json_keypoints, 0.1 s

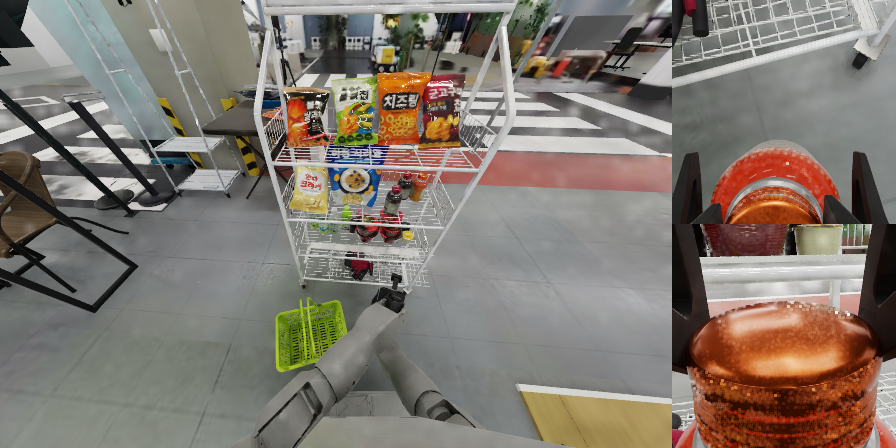R 536 -189 -562, 93 -33 14, -34 -94 -1, 89. L 516 -182 -505, 57 -20 -79, -34 -94 -1, 38. Base. Camera 159 61 346, 68 0 -73, 0 -100 0
{"right": {"points": [424.6, -148.5, -579.2, 554.7, -137.5, -562.0, 518.1, -239.8, -562.6]}, "left": {"points": [447.4, -157.2, -409.9, 506.2, -208.9, -505.4, 526.1, -154.2, -505.0]}, "base": [0.0, 0.0, 0.000]}

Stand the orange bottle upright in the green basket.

{"right": {"points": [424.5, -153.4, -580.1, 554.9, -143.5, -563.2, 516.9, -246.0, -563.9]}, "left": {"points": [449.2, -158.7, -406.9, 515.7, -193.9, -500.9, 522.6, -175.1, -500.9]}}
